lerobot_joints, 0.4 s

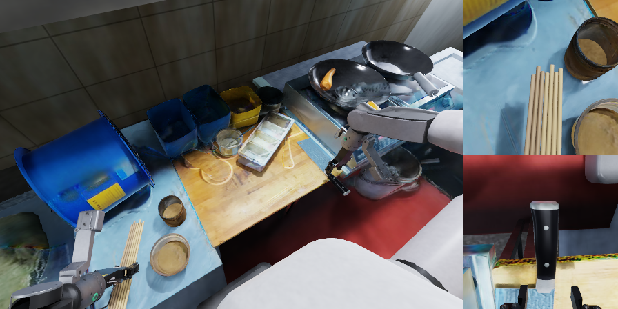R joints -16 113 -15 -93 -64 -62 0, 297 -498 52, -3 3 -100, 8 100 3, 45. L joints -100 90 105 -132 -120 59 34, 334 263 104, 32 -18 -93, -41 -91 4, 43. Camera 113 58 746, 51 -29 -81, -49 -87 0
{"right_j1.pos": -15.9, "right_j2.pos": 113.2, "right_j3.pos": -15.3, "right_j4.pos": -93.4, "right_j5.pos": -63.8, "right_j6.pos": -62.2, "right_j7.pos": 0.0, "right_grip.pos": 64, "left_j1.pos": -99.6, "left_j2.pos": 90.4, "left_j3.pos": 104.9, "left_j4.pos": -132.2, "left_j5.pos": -120.2, "left_j6.pos": 58.6, "left_j7.pos": 33.8, "left_grip.pos": 61}

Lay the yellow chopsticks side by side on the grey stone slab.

{"right_j1.pos": -15.9, "right_j2.pos": 113.2, "right_j3.pos": -15.3, "right_j4.pos": -93.4, "right_j5.pos": -63.8, "right_j6.pos": -62.2, "right_j7.pos": 0.0, "right_grip.pos": 65, "left_j1.pos": -94.4, "left_j2.pos": 87.7, "left_j3.pos": 110.7, "left_j4.pos": -129.7, "left_j5.pos": -122.9, "left_j6.pos": 41.9, "left_j7.pos": 43.3, "left_grip.pos": 57}
